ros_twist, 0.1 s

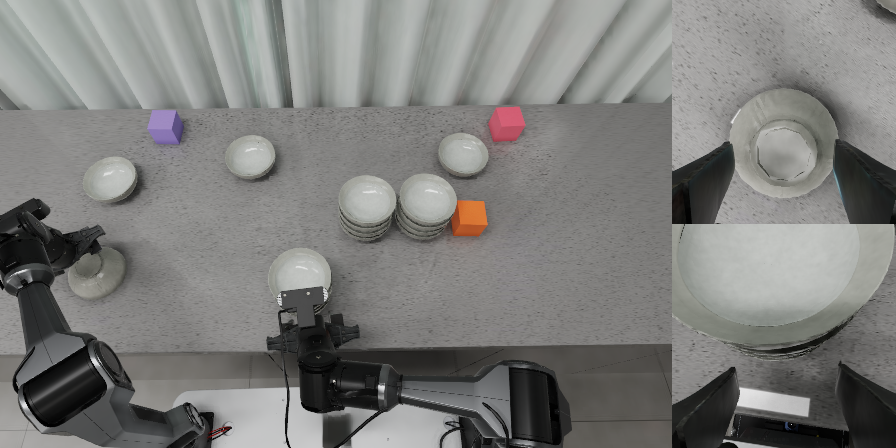R 181 42 72, 56 7 -83, 13 -99 0, 65. L 318 506 83, 26 18 -95, 57 -82 0, 67. Camera 0 5 850, 44 -2 -90, -3 -100 0

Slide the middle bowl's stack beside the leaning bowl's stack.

right_twist: {linear: {x: 0.021, y: 0.024, z: -0.025}, angular: {x: 0.04, y: 0.06, z: 0.05}}
right_gripper: {position: 0.066}
left_twist: {linear: {x: 0.000, y: 0.000, z: 0.000}, angular: {x: -0.05, y: 0.01, z: 0.00}}
left_gripper: {position: 0.067}
